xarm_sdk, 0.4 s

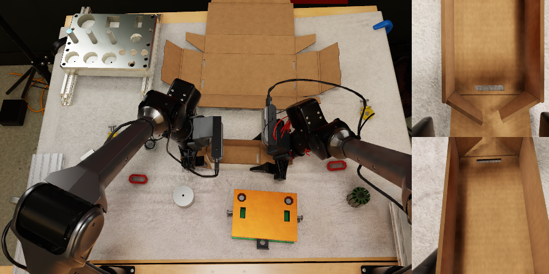R 294 -36 21, 3 71 -70, 100 -5 0, 64. L 305 94 44, -2 -31 -95, -100 2 2, 71. Camera 11 33 853, 37 6 -93, 0 -100 -7
right.set_servo_cartesian([293.7, -35.7, 20.7, -179.6, -45.4, 86.7])
right.set_gripper_position(549)
left.set_servo_cartesian([305.1, 93.6, 43.8, 179.0, -18.2, -90.9])
left.set_gripper_position(609)

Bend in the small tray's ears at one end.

right.set_servo_cartesian([293.7, -35.8, 20.9, -179.6, -45.4, 86.7])
right.set_gripper_position(528)
left.set_servo_cartesian([302.7, 101.3, 77.7, 172.7, -17.7, -73.1])
left.set_gripper_position(581)
